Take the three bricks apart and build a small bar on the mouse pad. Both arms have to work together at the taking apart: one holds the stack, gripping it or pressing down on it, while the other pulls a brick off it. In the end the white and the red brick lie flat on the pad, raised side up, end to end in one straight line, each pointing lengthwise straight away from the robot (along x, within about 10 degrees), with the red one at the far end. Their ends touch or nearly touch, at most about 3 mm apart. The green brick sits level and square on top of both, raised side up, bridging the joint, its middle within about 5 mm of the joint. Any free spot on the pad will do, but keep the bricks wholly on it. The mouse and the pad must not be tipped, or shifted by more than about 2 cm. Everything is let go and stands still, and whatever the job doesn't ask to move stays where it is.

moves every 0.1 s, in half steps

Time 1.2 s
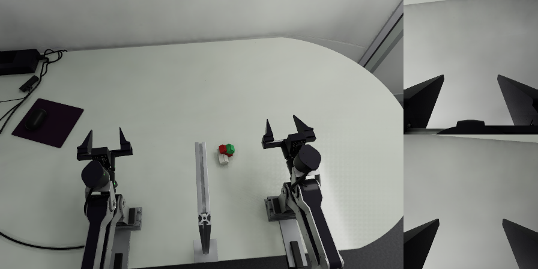C560 R566672364486500599401505486088 L420674356485497599402490485088

R496508502495496493469
R490516502489494488469
R482530505479486476481
R473540506470480465500
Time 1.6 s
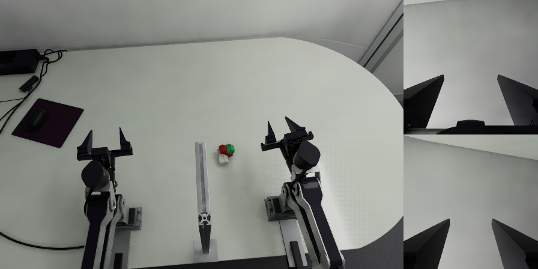C560 R564676365481508598403513481058 L420674356485497599402490485088

R472546504467476462500
R469548502466472463500
R469548499466468466500
R470550497467466468500
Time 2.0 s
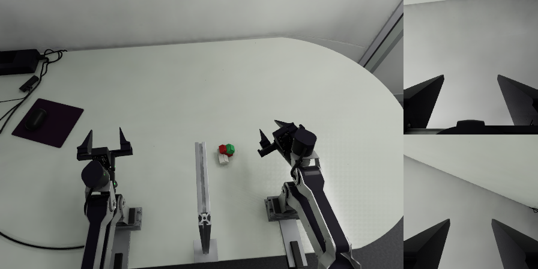C560 R557687365468538587417533455058 L420674356485497599402490485088

R470548494469464472500
R470550492466460475500
R470546489468458479500
R470544489467456483500
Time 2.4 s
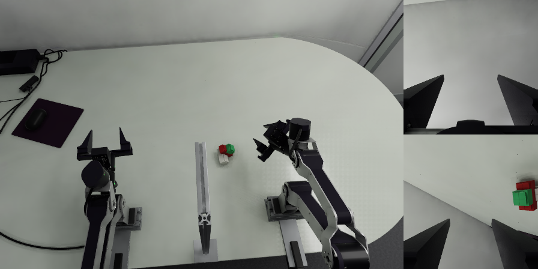C560 R550697363455561565441534427058 L420674356485497599402490485088

R468542485470454489500
R468540485469452493500
R468538485470452500500
R470534486472452507500
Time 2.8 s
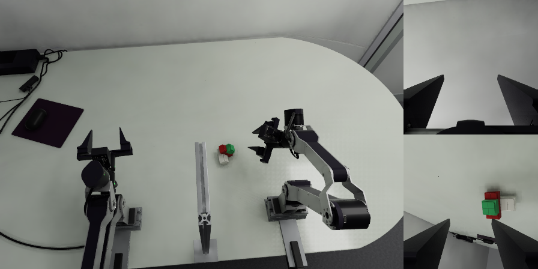C560 R543705359440572534472521406058 L420674356485497599402490485088

R470532486474452514500
R470530489476454521500
R470528494477460531500
R472528501478464536500
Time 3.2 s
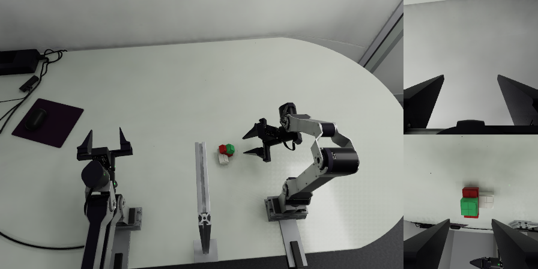C560 R537710356422563502502506400058 L420674356485497599402490485088

R475532507482472538500
R476534511484478539500
R481542509489488527500
R482550508491496516500
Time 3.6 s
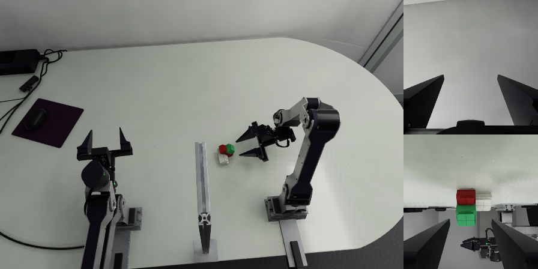C560 R533717357411545487514499401058 L420674356485497599402490485088

R486538504499498507500
R489528501
R493512502
R497504500
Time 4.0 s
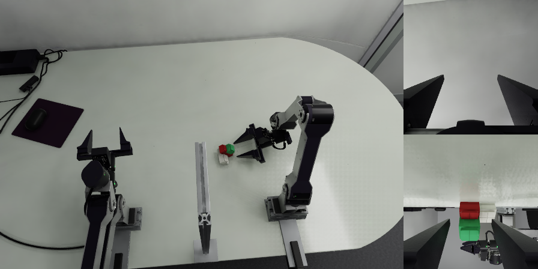C560 R532722358411543487515500401058 L420674356485497599402490485088

hold
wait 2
R493504499
R490508499
R491508498
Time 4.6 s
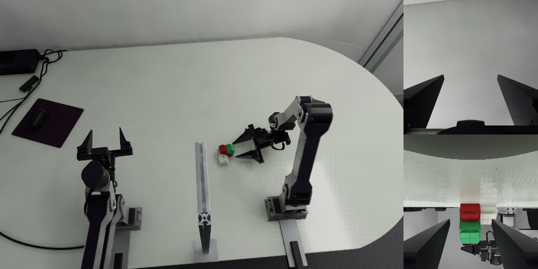C560 R530723358411543487515500401058 L420674356485497599402490485088

R491508498
R490510499
R490508499
R491510498
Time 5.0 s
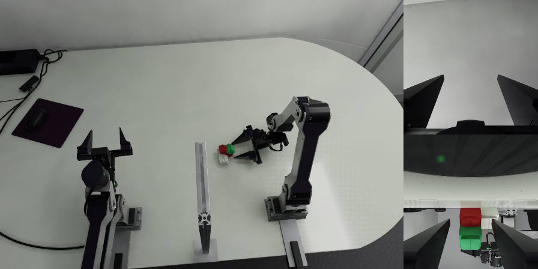C560 R529724358411543487515500401058 L420674356485497599402490485088

R493512499
R494508497
R497510497
R499512499
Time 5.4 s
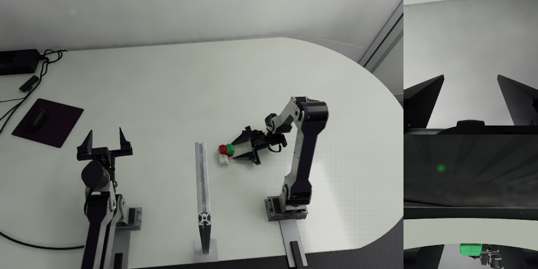C560 R528726358411543487515500401058 L420674356485497599402490485088

R499510499
R499510499
R500512500
R499510499
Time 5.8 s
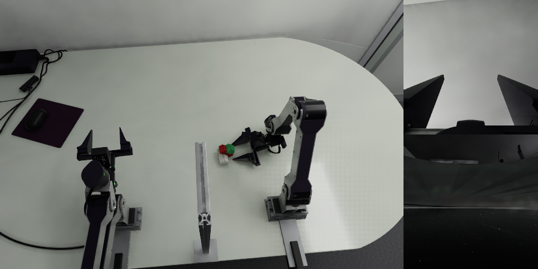C560 R528728358411543487515500401058 L420674356485497599402490485088

R500510500
R500516500
R500516500
R500500500500500500500
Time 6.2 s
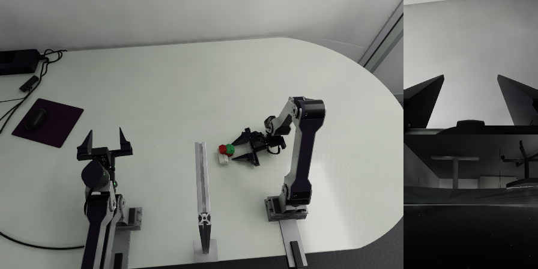C560 R527728358409540487514500401058 L420674356485497599402490485088

hold
R500500500
hold
R496496499
R491492498
R489488498501498496500
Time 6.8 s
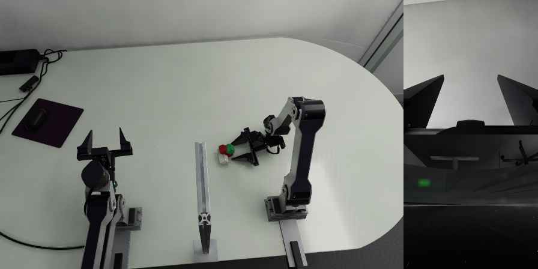C560 R526727358410540487514499401058 L420674356485497599402490485088

R489488498
R493492499
hold
R501500499500500497460
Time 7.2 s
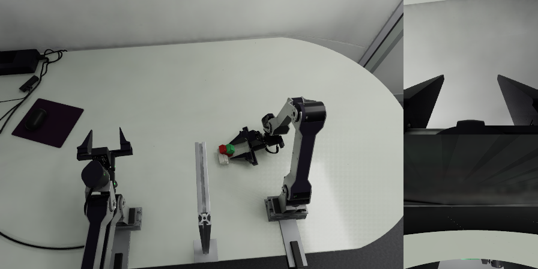C560 R525726358410541486515499401051 L420674356485497599402490485088

R500500500501500499460
R500500500501500499460
R499500499500500500470
R500500500500500500470
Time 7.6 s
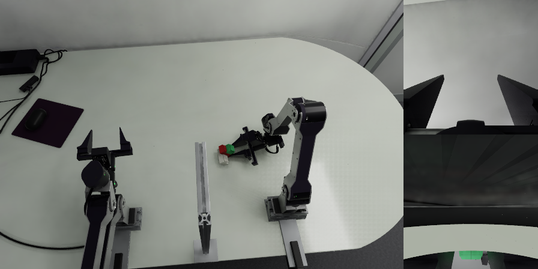C560 R525726358410542486515499401031 L420674356485497599402490485088

R500500500500500500470
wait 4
R500492500
R500484500
R497476500
R493474499
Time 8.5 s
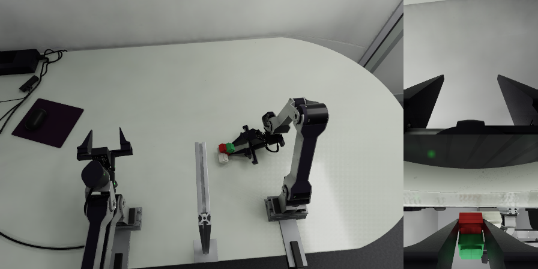C560 R525723358410542487515500401031 L420674356485497599402490485088

R480470504498506493490
R469468507496512486490
R451474518500518473490 L512508508493506499461
R443484524497524465490 L525516517486512498461
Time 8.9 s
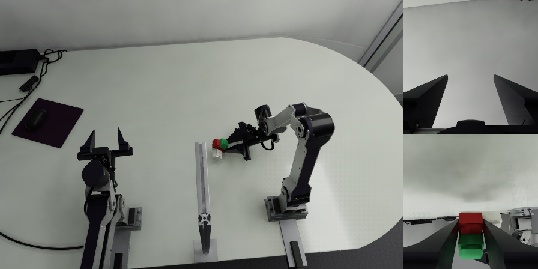C560 R520719360415552492504492400031 L420675356485499599402490485076

R435488527500524462490 L553540534470524497474
R435490530498526460490 L573554547459534498493
R432488536498528460490 L589576551449540500500
R431484537497528462490 L592590551446538500500
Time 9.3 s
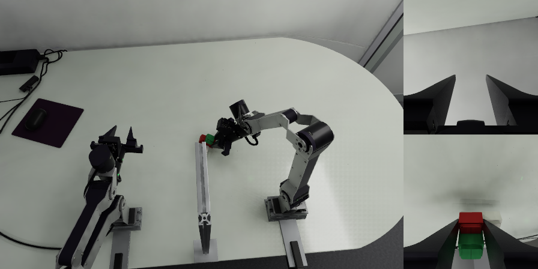C560 R507720366437577506478490403031 L433685364506523597401490509050

R431486535494528462490 L597602542446538500500
R430490536494528462490 L599612536448538501500
R430490536495528461490 L600622523449536503500
R428490538494526462490 L598628514449534503500
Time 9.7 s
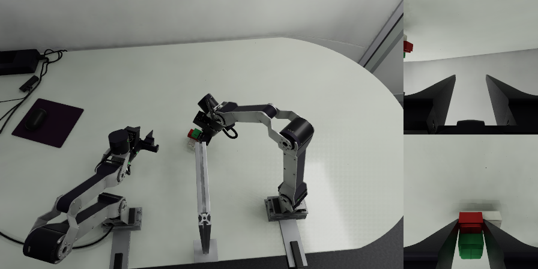C560 R495719372464593512455494411031 L450701370526548584405496532050

R439496531494520471490 L602624495458534505500
R452502529498516479490 L605614482466530507500
R475514515499508489490 L605598474476528508500
R488520508 L602584474485526508500
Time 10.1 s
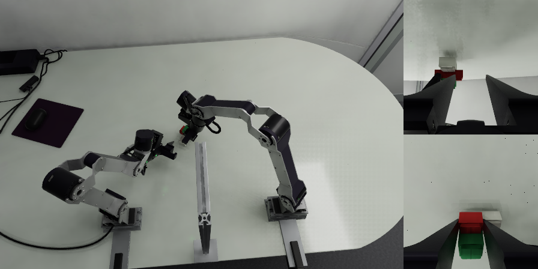C560 R488721376477596513447499415031 L468719368538562568412501548050

R497520503 L582566493490518505500
R499516501 L562556513493512505500
R500510500 L540538528496504502500
R500504500 L530528533
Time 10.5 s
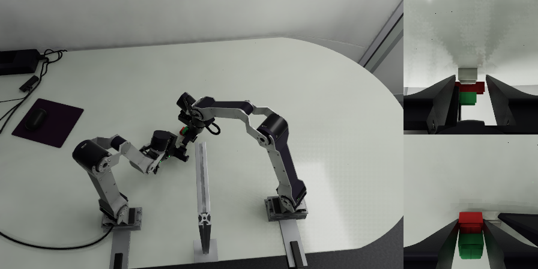C560 R488723376477596513447499415031 L479727370542565563416501554050

L520516526
L514508521
L508502510
L504502504
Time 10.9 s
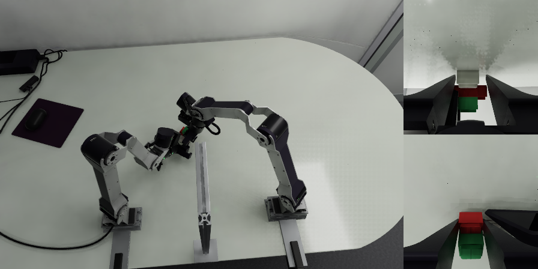C560 R488723376477596513447499415031 L481729373542565563416502554050

L501500501500500500460
L501500501500500500460
L500498503501500501465
L500498503501500501470
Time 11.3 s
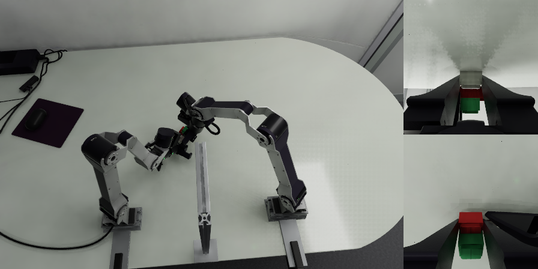C560 R487723376477596514447499415031 L481729373542565563416502554031

L500498503500500500470
L500498503500498500470
hold
hold
hold
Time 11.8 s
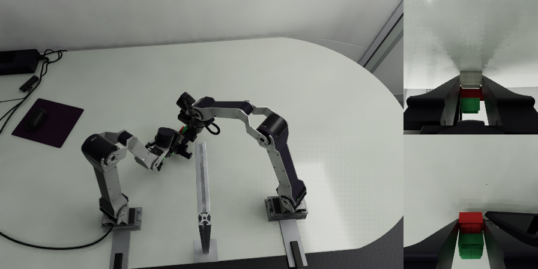C560 R487723377477596514447499415031 L481729373541566563416501554031

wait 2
R501494499
R501486499
R500478500
R499474501
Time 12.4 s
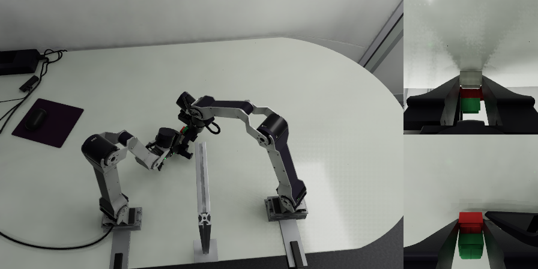C560 R488722376479597513446500416031 L482729373542565563416501555031

R503468497
R507462493 L496504499
R508462488 L484502494
R508464485 L471502487
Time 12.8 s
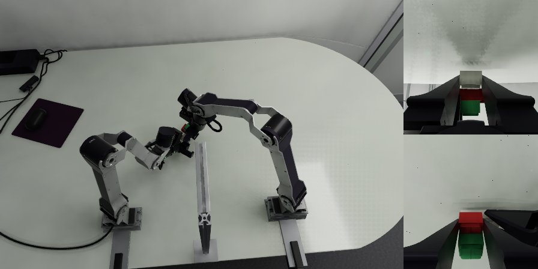C560 R490718376479597514446500416031 L482726374544563564416502555031

R503476484 L438498485496494504490
R499490499 L423486484499494501490
R496498504500492503490 L396488490499490499490
R493500507500482503490 L378492497499486499490
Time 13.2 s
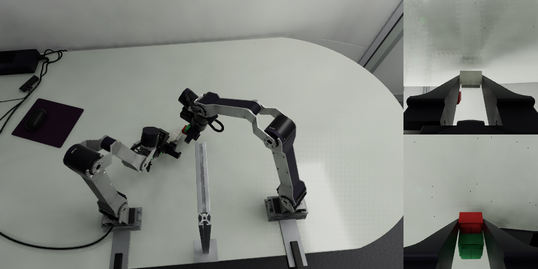C560 R491716374478597512448499415031 L470725372540564565415500552031

R492504512503466503490 L364498504499480499490
R491504519503454503490 L361498504499478499490
R488504522502450504490 L360500505497476497490
R487504523502448504490 L360500505497476497490
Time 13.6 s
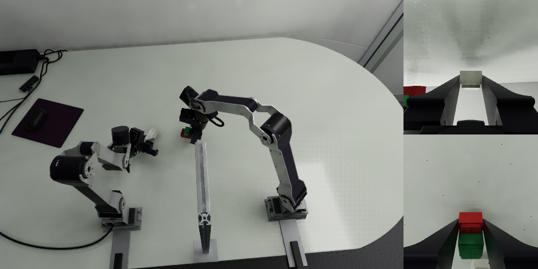C560 R490719375477597503481498402031 L443724374532565569409500542031

R488504522503446506490 L360498505499478499490
R488504522503446506490 L360498505499478499490
R488506522502448504490 L360496508500476497490
R487506523502448504490 L362498507498476496490
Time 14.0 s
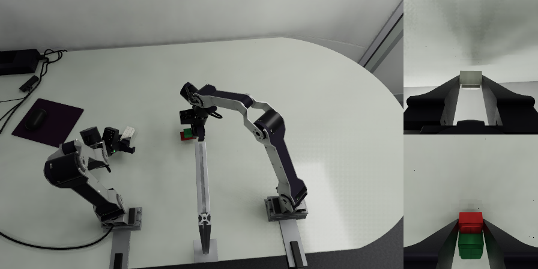C560 R489721376477597493520497402031 L418723376523565573405499531031

R486506525502446504490 L364500507498478496490
R487504526503446506490 L364500507500478497490
R486504525503448506490 L364500507500480497490
R488504525503448506490 L366502505498480496490
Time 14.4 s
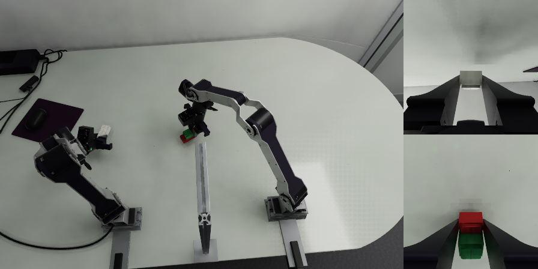C560 R488723378481597485552497415031 L396722377515565575402499520031

R487508523502454504490 L367502507498480496490
R488510522503462503490 L369502505500482497490
R490512518504478504490 L370502506500482497490
R491514513504490504490 L370502506501482496490
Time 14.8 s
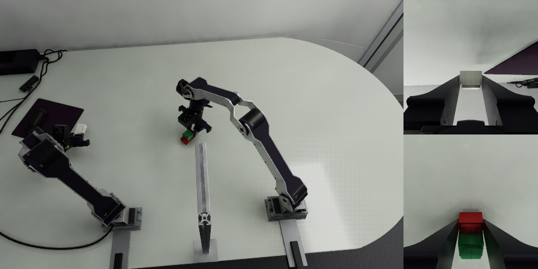C560 R487727379485597479573496432031 L368722379504565576400500506031

R492512512504496504490 L376502506501484496490
R492510512504498504490 L379506506500484497490
R492504512504498504490 L408514503500490497490
R493504510504498504490 L434522502500494497490
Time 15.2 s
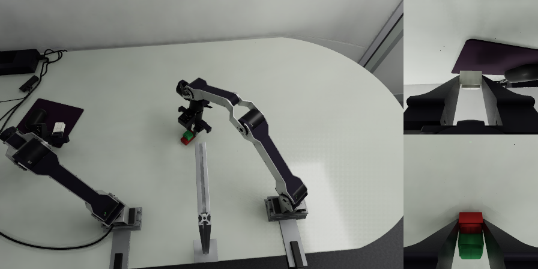C560 R487728380485597479573496432031 L347722381497565576400499497031

R493504510504498504490 L466528499
R493504510504498504490 L484530499
R493502510504498504490 L497526500
R493502510504498504490 L500520500
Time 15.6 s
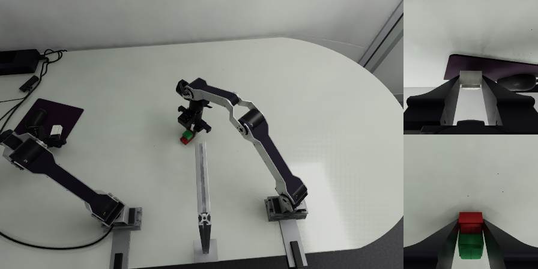C560 R486728380484597480574498433031 L343727380497566575400501495031

R496502507 L503514500
R499502504 L504508501
R499502504 L504504501
L506502503
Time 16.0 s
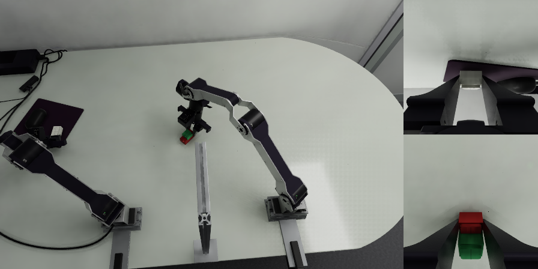C560 R486728380484597480574498433031 L343728380497566575400501495031

L506502503
L506502503
L506502503
L504502501
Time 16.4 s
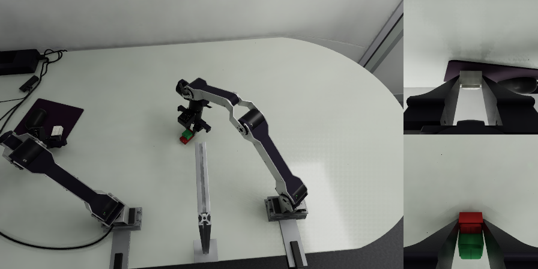C560 R486728381483597480574499433031 L343728380498566575400501496031

hold
hold
hold
R500502500500500500519 L500500500500500500514
R500502500500500500519 L500500500500500500511
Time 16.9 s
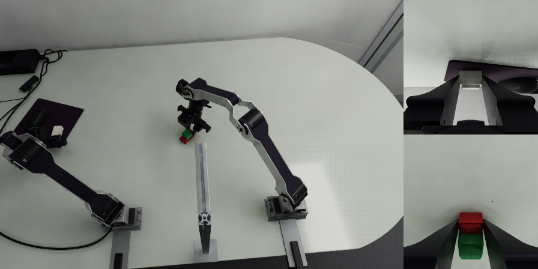C560 R486729381483597481574499433039 L343728380498566575400501496036

R501500499500500500516 L500500500500500500509
R501490496
R500490497
R497492497
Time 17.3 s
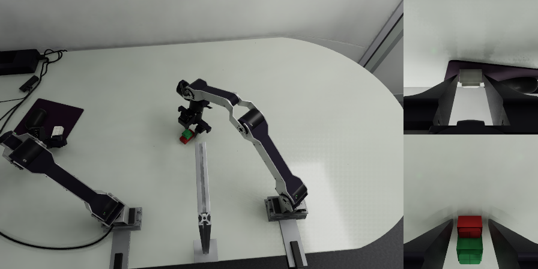C560 R486729381484597480574499433048 L343728380498566575400501496041

R499494499
R499496499 L501490499
L500482497
R497496497496500502500 L500468494
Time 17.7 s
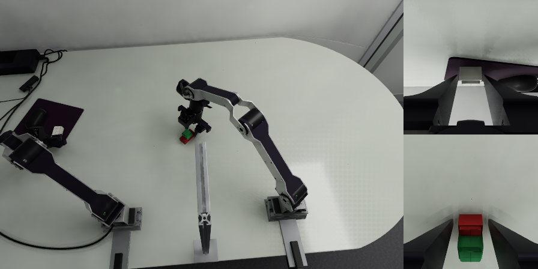C560 R486728381483597481574499433048 L343727380498565576400501496041

R497494494494502503500 L501458490
R490488491490500508500 L511464491
R487486485488500511500 L521472492501500501500
R485484487488500513500 L558482490500508500508
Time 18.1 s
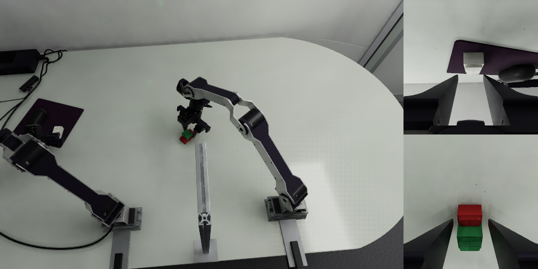C560 R485726379479595475574499433048 L344721379497565576400500497041

R487486485486500512500 L589488489499514499508
R491488489489500509500 L614492490499518499505
R493490493492500506500 L627494494500520500500
R497496497 L634498495500522500500
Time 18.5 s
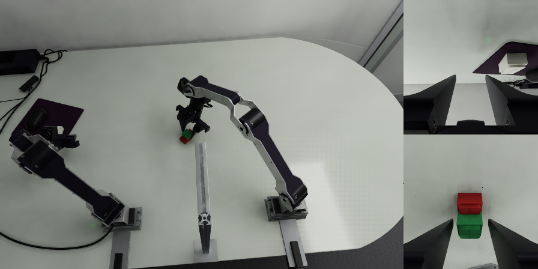C560 R482724377473591469574499433048 L365720376506566575400501507048

L636500493500524500500
L634500492499524501500
L634500492499524501500
L634500492499524501500
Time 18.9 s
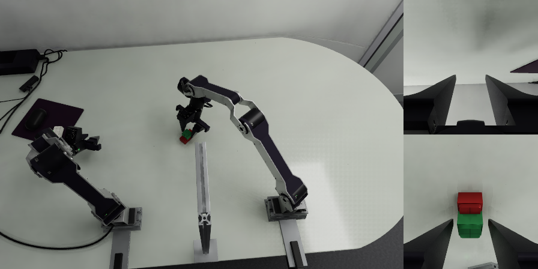C560 R482724377473591468574499433048 L390721375518566573403501523048

L633502491499524501500
L634502489499524501500
L634502489499524501500
L634502489499524501500
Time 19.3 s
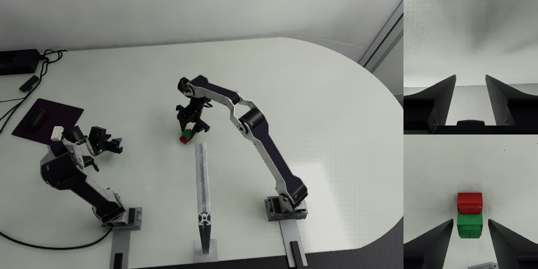C560 R482724377473591468574499433048 L414721374528567569407502536048

L634502489501526501500
L637502489501526501500
L637504486499526501500
L639502486499528501500
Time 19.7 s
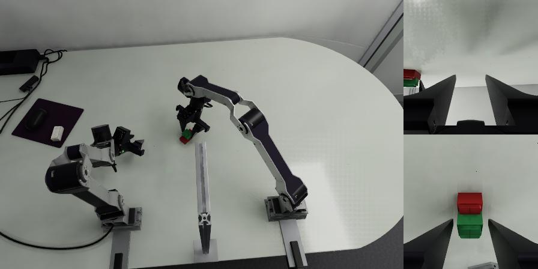C560 R482724377473591468574499433048 L437722372537567564412502548048

L637502486500528503500
L638504485500528503500
L639506483499528501500
L631510486497526500500
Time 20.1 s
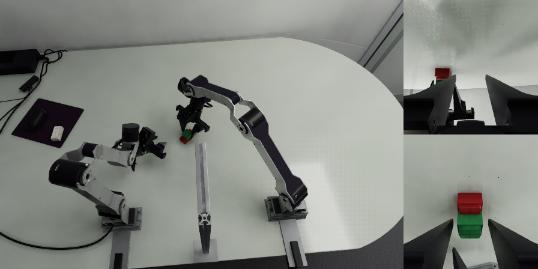C560 R482724377473591468574499433048 L461723370545568558420502560048

L621510494500524500500
L592520503500516500500
L570530509499510501500
L545532516
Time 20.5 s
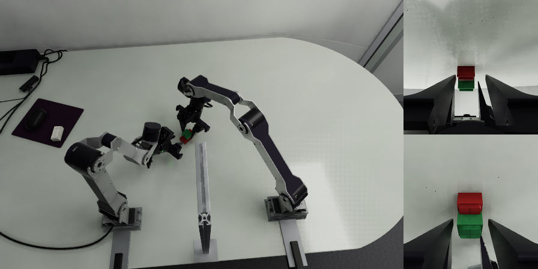C560 R482724377473591468574499433048 L477726372551567554426501567048

L534528520
L521518516
L513510512
L506504508
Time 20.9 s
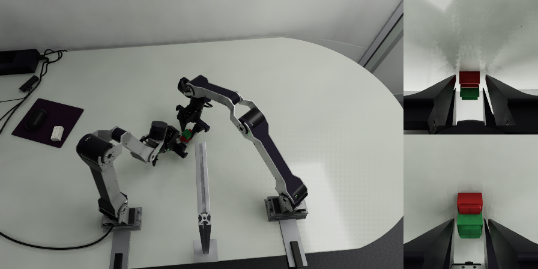C560 R482724377473591468574499433048 L481729374551568553427502568048

L503502506
R500500500500500500460 L500500503500498500460
R500500500500500500460 L499500501500498500460
R500500500500500500466 L500500503500498500465
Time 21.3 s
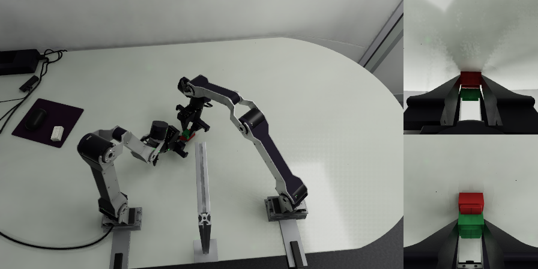C560 R482724377473591468574499433031 L481729374551568553427502568031

R500502497500500500471 L499500501501498501470
R501502496500500500471 L499500501501498501470
R501500499500500500471 L499500501500500500470
hold
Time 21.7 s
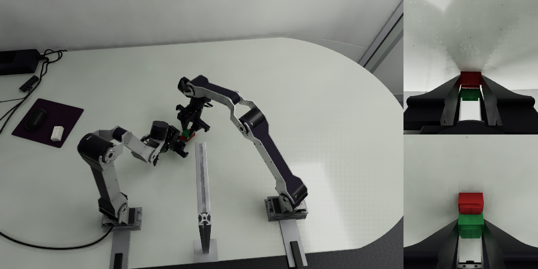C560 R482724377472591469574499433031 L481729374551568553427501568031

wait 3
R501492499
R500484497
R500478500
R499474501
